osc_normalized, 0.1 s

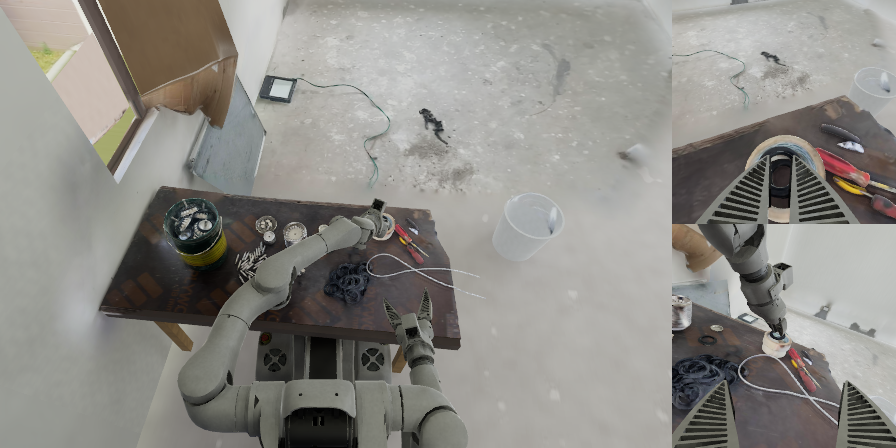R 368 -255 177, 93 2 -36, 13 -94 30, 119. L 717 -214 81, 61 -32 -72, -46 -89 0, 21. Camera -146 -13 1354, 55 -2 -83, -1 -100 2

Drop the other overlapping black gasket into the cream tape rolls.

[0.000, 0.000, 0.000, 0.000, 0.000, 0.000, -0.98, 0.000, 0.000, 0.000, 0.000, 0.000, 0.000, 0.47]
